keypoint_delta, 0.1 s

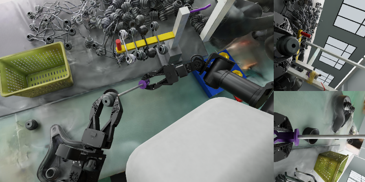R 31 811 278, -89 41 -21, -36 -33 88, 24. L -88 597 155, 26 0 97, 89 -39 -24, 49. Camera 894, 0 96 29, 100 0 0

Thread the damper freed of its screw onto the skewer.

R500500500492492521509508480 L501501500463518511537485490
